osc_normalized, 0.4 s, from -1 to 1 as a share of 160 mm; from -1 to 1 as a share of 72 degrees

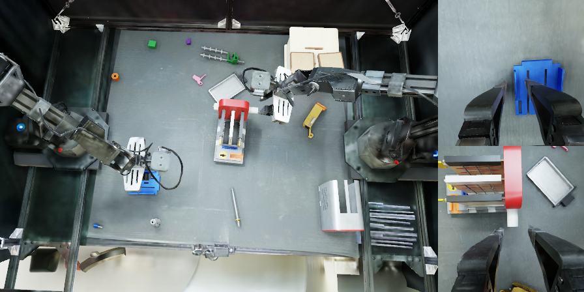R 91 -102 132, 4 50 -86, 100 -7 0, 31. L -93 230 28, 0 -27 -96, -100 -1 1, 24. Camera -277 1 1035, 26 2 -97, 4 -100 -1

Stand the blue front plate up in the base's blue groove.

[0.000, 0.000, 0.000, 0.000, 0.000, 0.000, -0.04, 0.001, -0.013, -0.048, 0.000, 0.000, 0.000, 0.25]
